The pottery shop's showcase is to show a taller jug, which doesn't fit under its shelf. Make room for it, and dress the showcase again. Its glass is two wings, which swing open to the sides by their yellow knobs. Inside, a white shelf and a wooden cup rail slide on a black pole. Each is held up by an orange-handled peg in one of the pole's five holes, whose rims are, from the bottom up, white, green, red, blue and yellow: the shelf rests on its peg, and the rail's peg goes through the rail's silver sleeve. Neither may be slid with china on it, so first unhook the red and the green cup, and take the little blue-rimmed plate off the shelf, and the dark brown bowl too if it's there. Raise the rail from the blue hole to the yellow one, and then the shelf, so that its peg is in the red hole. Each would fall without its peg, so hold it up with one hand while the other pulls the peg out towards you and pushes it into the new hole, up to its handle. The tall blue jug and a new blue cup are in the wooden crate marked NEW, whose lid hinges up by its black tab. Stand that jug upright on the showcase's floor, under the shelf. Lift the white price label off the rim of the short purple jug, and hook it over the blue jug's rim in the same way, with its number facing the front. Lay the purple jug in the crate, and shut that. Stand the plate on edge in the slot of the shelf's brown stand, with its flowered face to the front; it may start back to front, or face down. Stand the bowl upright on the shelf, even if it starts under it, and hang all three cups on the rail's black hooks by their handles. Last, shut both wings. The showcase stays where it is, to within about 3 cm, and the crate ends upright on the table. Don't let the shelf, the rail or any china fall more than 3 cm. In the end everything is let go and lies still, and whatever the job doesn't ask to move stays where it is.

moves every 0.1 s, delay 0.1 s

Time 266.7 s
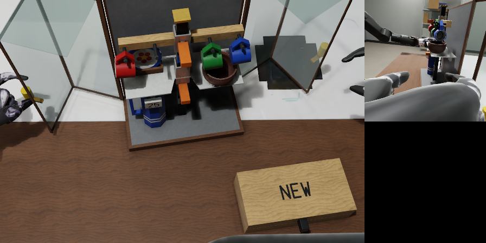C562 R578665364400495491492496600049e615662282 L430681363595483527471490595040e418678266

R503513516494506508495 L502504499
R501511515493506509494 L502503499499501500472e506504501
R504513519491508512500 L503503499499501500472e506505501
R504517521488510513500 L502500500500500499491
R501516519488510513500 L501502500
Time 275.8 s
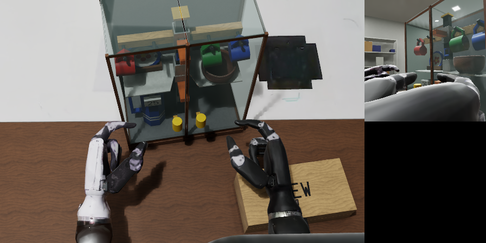C562 R527669337422459547550504587029e594696259 L485672335585483550447461576028e443703238

R507499497
R505500498
R503499499
R503499500
R502499500
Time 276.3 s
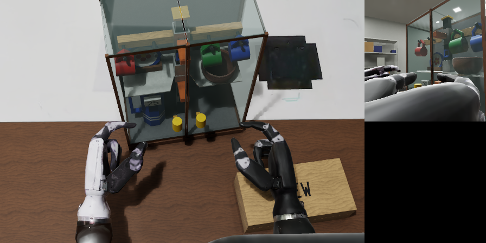C562 R528669336422458546549503587029e596696258 L485672335585483550447461576028e443703238

R502499500
R502500500
hold
hold
hold
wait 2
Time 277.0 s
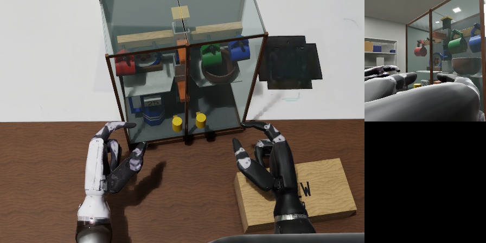C562 R528669336422458546550503587029e596696257 L485672335585483550447461576029e443703238

hold
hold
hold
hold
hold
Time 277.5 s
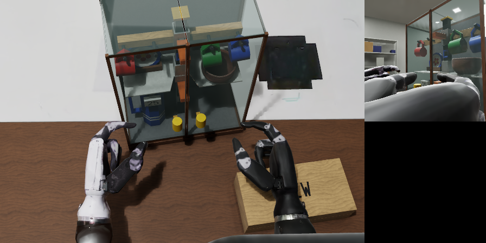C562 R528669336422458546550503587029e596696257 L485672335585483550447461576029e443703238

hold
hold
hold
hold
hold
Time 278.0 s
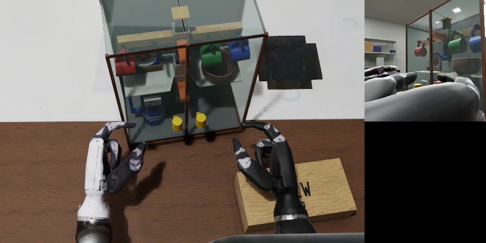C562 R528669336422458546550503587029e596696257 L485672335585483550447461576029e443703238

done
